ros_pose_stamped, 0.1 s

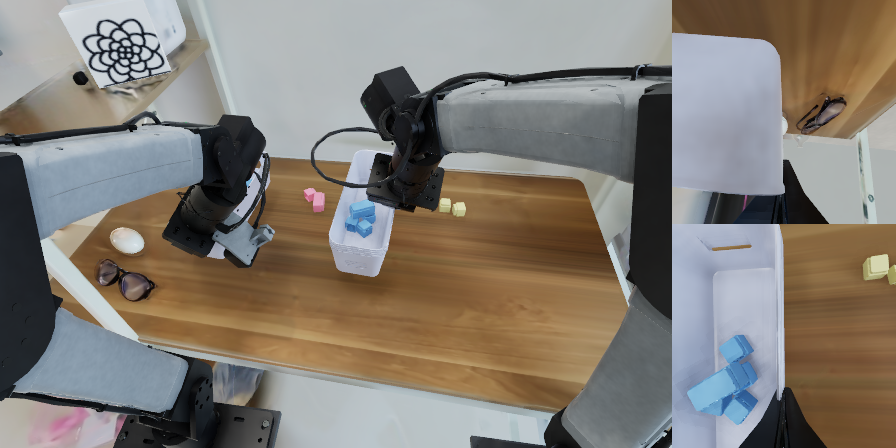R 346 -16 118, 43 13 -89, -9 -98 -18, 1. L 249 310 116, 20 62 -76, -98 14 -15, 1. Camera -111 -11 550, 67 15 -73, 14 -99 -7
right_pose: {position: {x: 0.3464, y: -0.0156, z: 0.1177}, orientation: {x: -0.971, y: 0.063, z: -0.215, w: 0.080}}
right_gripper: {position: 0.0014}
left_pose: {position: {x: 0.2489, y: 0.3098, z: 0.1162}, orientation: {x: -0.634, y: 0.690, z: 0.172, w: 0.303}}
left_gripper: {position: 0.0012}

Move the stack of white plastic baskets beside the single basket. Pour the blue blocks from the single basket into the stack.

right_pose: {position: {x: 0.3454, y: -0.0281, z: 0.0805}, orientation: {x: -0.972, y: 0.087, z: -0.214, w: 0.039}}
right_gripper: {position: 0.0000}
left_pose: {position: {x: 0.2488, y: 0.3099, z: 0.1161}, orientation: {x: -0.634, y: 0.690, z: 0.172, w: 0.303}}
left_gripper: {position: 0.0000}
